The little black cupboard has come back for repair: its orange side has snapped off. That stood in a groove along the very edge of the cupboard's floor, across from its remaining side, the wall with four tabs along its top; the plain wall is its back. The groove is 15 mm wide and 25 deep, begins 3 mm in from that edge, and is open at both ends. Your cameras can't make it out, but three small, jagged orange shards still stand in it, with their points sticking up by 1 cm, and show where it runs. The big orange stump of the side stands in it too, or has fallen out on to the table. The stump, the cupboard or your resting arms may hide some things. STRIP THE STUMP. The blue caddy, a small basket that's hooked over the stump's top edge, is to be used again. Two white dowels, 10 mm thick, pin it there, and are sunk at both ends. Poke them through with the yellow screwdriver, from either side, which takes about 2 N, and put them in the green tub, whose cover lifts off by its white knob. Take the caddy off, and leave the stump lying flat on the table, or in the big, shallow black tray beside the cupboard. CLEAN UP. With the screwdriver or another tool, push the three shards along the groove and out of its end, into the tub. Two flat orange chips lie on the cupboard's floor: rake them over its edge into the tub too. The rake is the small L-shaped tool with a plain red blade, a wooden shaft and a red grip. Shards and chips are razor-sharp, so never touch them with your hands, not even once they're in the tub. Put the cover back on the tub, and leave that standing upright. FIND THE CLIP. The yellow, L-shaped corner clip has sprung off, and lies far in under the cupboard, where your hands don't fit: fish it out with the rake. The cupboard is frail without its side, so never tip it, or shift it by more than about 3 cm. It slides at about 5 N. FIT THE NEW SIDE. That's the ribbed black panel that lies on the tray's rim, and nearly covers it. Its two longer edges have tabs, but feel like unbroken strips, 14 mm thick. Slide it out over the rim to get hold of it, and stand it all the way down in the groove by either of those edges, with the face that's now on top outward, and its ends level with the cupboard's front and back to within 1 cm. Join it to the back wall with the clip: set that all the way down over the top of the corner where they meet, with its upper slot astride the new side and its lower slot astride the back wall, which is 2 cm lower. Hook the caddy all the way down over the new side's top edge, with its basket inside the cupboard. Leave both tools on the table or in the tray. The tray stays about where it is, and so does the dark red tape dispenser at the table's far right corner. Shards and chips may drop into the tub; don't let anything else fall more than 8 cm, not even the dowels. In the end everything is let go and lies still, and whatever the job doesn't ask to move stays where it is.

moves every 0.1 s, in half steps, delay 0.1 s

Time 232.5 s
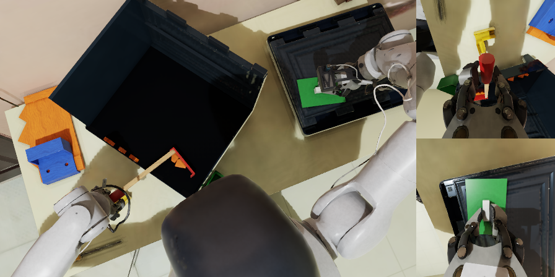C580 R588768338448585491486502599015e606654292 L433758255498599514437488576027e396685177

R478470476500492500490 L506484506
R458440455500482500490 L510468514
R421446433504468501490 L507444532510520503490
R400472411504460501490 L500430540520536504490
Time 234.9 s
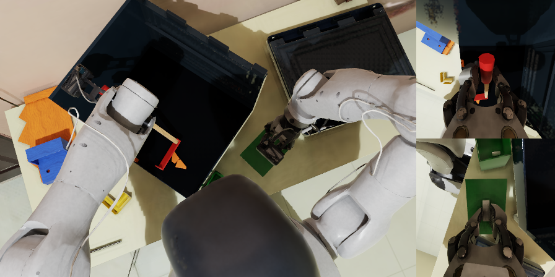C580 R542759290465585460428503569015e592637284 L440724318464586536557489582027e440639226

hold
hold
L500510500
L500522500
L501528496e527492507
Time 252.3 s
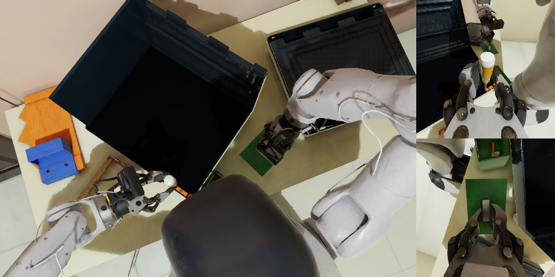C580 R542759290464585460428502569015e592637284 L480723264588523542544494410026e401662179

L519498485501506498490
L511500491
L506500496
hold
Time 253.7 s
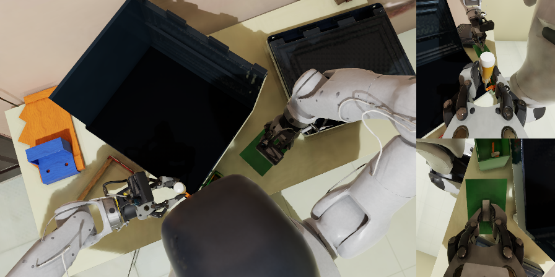C580 R542759290464585460428502569015e592637284 L486723260591522535537494407026e400662180

L528500479500512500490
L528500479500512500490
L522500484500508500490
L516500488498506499490
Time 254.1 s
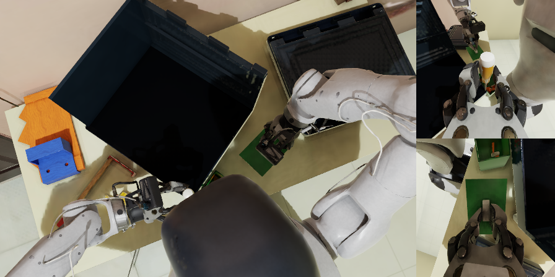C580 R542759290464585460428502569015e592637284 L491723256594522527529495405026e401661183

L508500496
Le497510497
Le496510494
hold
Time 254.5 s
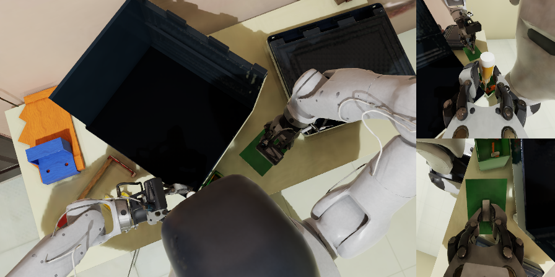C580 R542759290464585460428502569015e592637284 L493723255594523525527494404026e401661184

hold
hold
R474502475498496499490 L503470499
R447506449497492501490 L506442496
R434508430497488501490 L467470485495500522490
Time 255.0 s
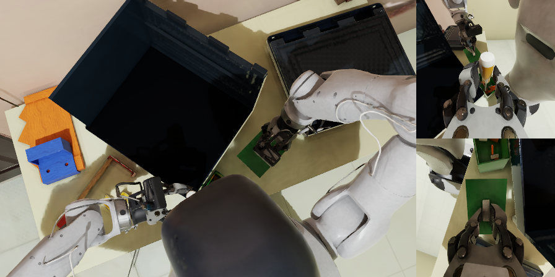C580 R539759288465584460428502569015e590637285 L493719255594522525527493404026e401660181

R437508429498488499490 L425514478488498544490
R437506429500486500490 L394540478484494558490e523470423
R437508429500486500490 L382550475480494563490e529462442
R437508429498488499490e448510519 L380554474479494565490
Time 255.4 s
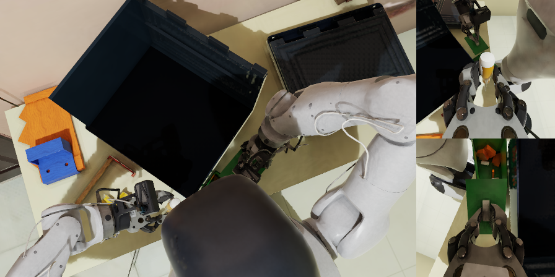C580 R525760275467584457423502564015e581637287 L478724249582554521530491405026e405653170

R439508430498488499490e444512518 L381558472479496567490
R441508435498488499490 L393574466479496565490
R448510441498488499490 L406590459478496562490
R458520455500492500490 L425608446477498560490
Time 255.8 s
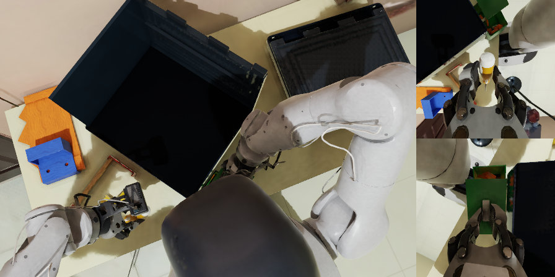C580 R513762262470584454419503558015e570639290 L455738243548587513538493408026e413642170

R465528464 L437618442475498557490e515476583
R479526474 L448614439475498553490e507492601
R487518483 L455606445478500550490
R492510493 L459594451480502542490
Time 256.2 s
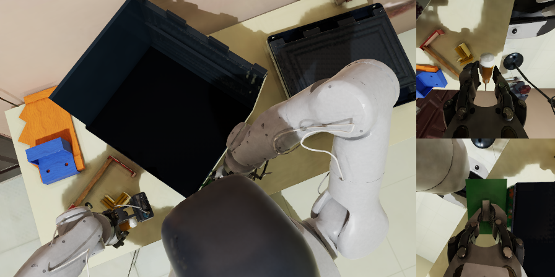C580 R506766256471584454418502556015e561642292 L440760234508600500543497410026e417637186

R497504497 L465586451480502538490
L474574462484500529490
L482566471488500519490e495554580
L490560484493500510490e487556555
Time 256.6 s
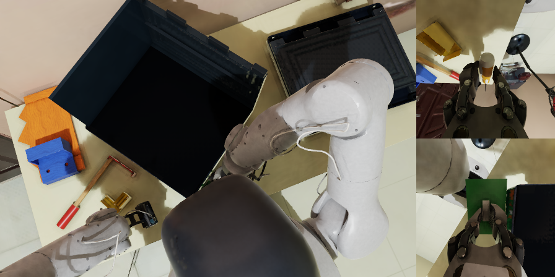C580 R506767255471584454417503556015e559643293 L433776226483598490544498410025e418643208

L498558493
L501544496
L501530496
L501514498500500500521
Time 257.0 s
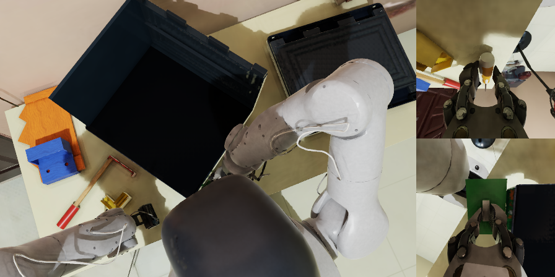C580 R506767256471584454417502556015e559643293 L433785225481597488544497410025e416652216

L498506499500500500521
L497502501502500501518
hold
hold
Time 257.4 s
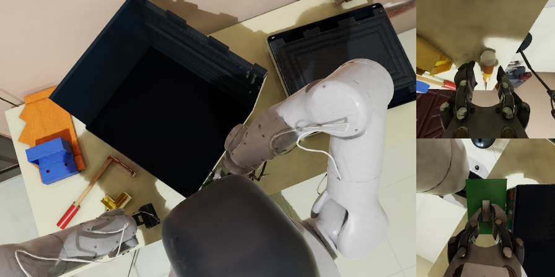C580 R506767255471584454417502556015e559643293 L433787225481597488544498410045e416653217

hold
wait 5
R500504500
R497508501
R497510501
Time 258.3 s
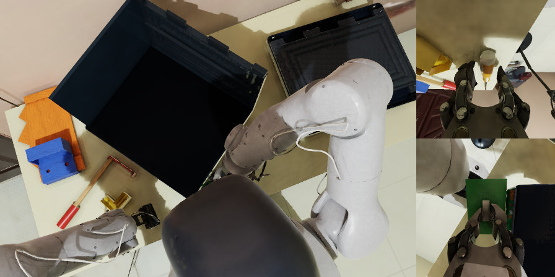C580 R506767255471584454417502556015e559643293 L433787225481597488544498410045e416653217

R497510503
R499510502
R499510502
R499512502
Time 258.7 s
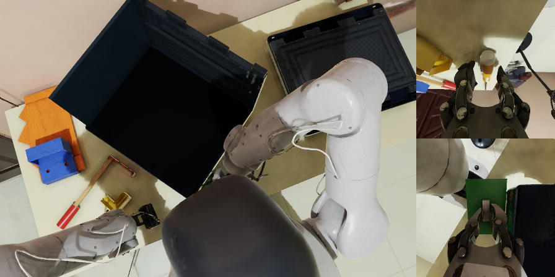C580 R505769255471584454417502556015e557645294 L433787225481597488544498410045e416653217

R499512502
R501512503
R501508503
R501504504
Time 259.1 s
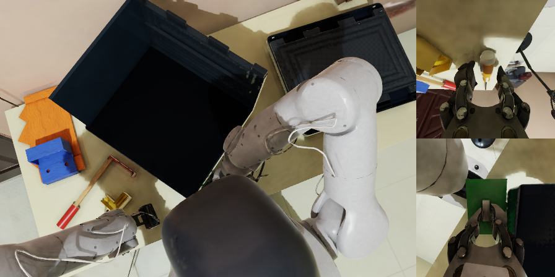C580 R505771255471584454417502556015e556646295 L433787225481597488544498410045e416653217

R500500500
hold
R502498501
hold
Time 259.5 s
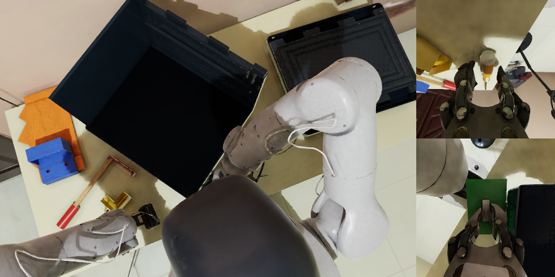C580 R505771255471584454417502556015e556646295 L433787225481597488544498410045e416653217

hold
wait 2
R499500502500500500522 L509450511501498496505
R500500500500500500522 L517398520504496495505
R500500500500500500518 L505400556521484480500
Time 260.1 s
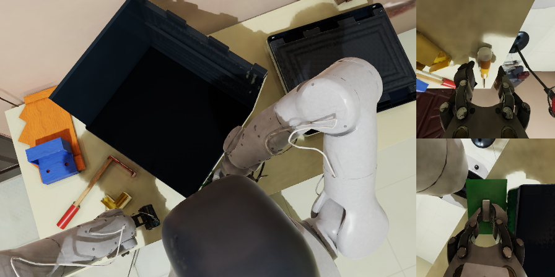C580 R505771255471584454417502556033e556646294 L435778225483598487546496411049e415649208

L495426574534472465500e457480345
L482460576538464460500e445524358
L482482574536466459500
R521458526499504502471 L482500562531468464500
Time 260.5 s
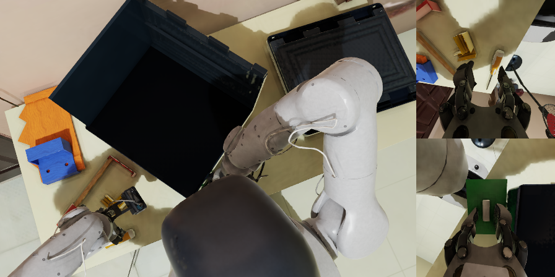C580 R505771255471584454417502556035e558645294 L435769238508599507560501420049e410646187

R541414549499506502471 L485506554527472469500
R562424587500520506481 L490510539519478475500
R578454611501532511500 L490510532516482478500
R591472615497538510500 L493506523511488485500e485536476
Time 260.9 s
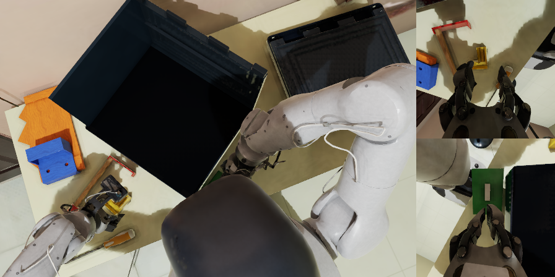C580 R516759266467583455421502562003e575638288 L433770248526593528574500432049e404655177

R590472613497536510500 L493506515507492492500
R589472617497536510500 L497500510503498497500
R590472619499536508500e603518462 L497500503
R592474620499536508500e587522465 L499498502
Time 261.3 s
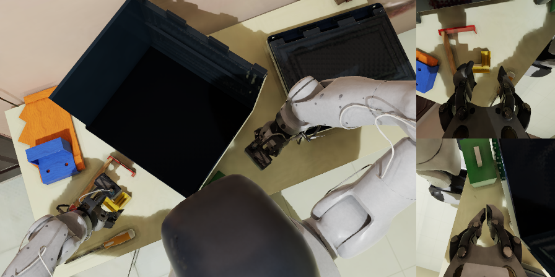C580 R535754288453580462437500578002e598638282 L432771251530590532576498436049e402659174

R588472619499536510500
R589478621498538508500
R591484622499540504500
R581502627498550499500
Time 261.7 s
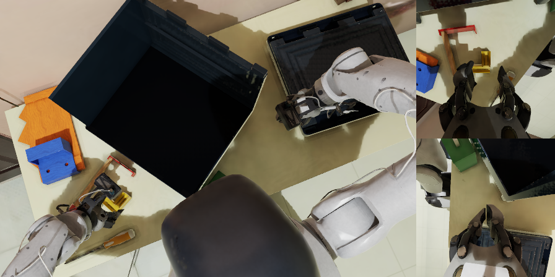C580 R552749311441576474459499591002e610642278 L432771251530590532576498436049e402659174

R571516632497560495500
R567528633495564490500
R563534632494566487500e456512551
R563536632494566486500
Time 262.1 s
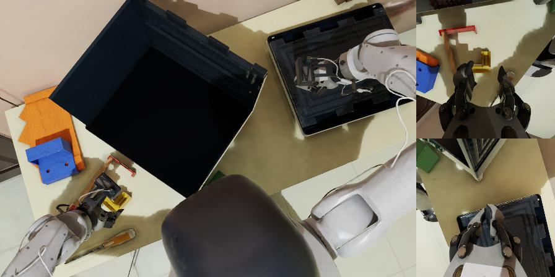C580 R565751339437578499502502600002e608645283 L432770251530590532576498436049e402659174

R565538632494566486500
R563536632494564486500
R561536629492564485500
R557534623494560487500e468548548
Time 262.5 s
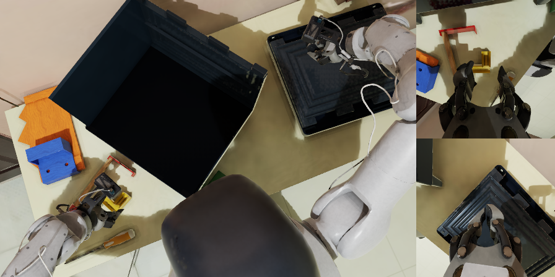C580 R578757366449583525550505587002e598650294 L432770251530590533576498435049e402659174

R553534616494556487500e485556541
R546530605496554492500
R541526595497548491500
R537524581496540492500
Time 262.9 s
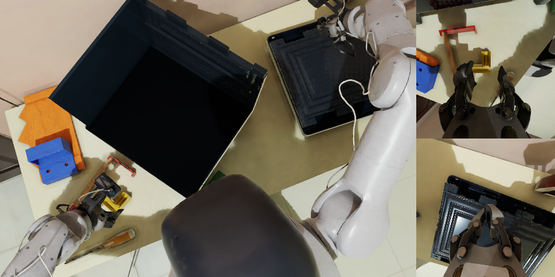C580 R588762389469587538581503559002e592660303 L432770251530590533576498435049e402659174

R531520573498534493500
R530518558497528495500
R522516549497522495500
R518512535499516496500
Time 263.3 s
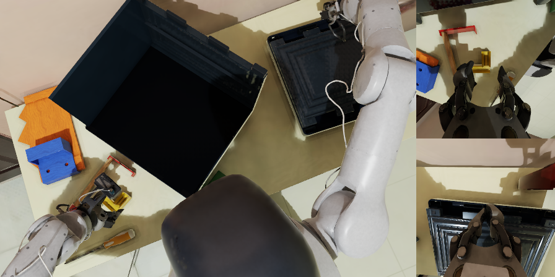C580 R593765402482589542592501539002e590671308 L432770251530590533576498435049e402659174

R513510525501512498500
R509506511500508500500
R505504504
hold
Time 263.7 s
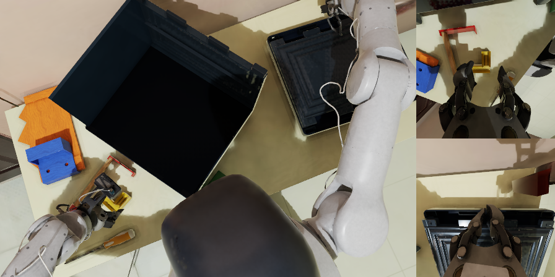C580 R595767406486589543595500532002e589677310 L432770251530590533576498435049e402659175

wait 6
R502518501 L507528511
R502536501 L516554522
R503542499 L520562515
R500538500 L520554511
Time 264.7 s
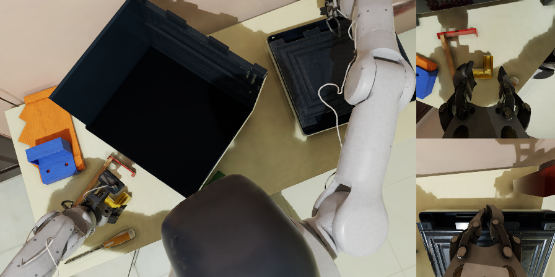C580 R596771407486589543595500531002e589679310 L433776254529590533577499436049e401661181

R499528502 L512538508
R500520500 L509526505e495520515
R500508500 L503512503500500500460e495514503
L500504500501500498460
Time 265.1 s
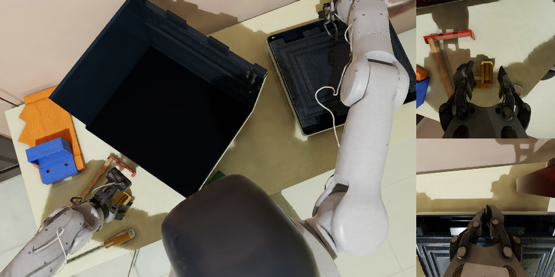C580 R596776407486589543595500531002e588684311 L436783256530590532576498435043e400665187

L498502499500500500462
L498502499500498500474
L501502498500500500474
L501502498500500500474
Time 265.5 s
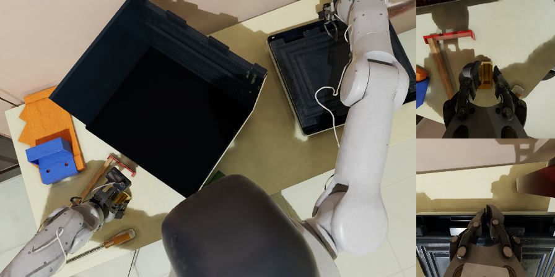C580 R596776407486589543595500531002e588683311 L436783256530590533576498435027e400665187

R504500489
R508500475
R516500457
R519500447
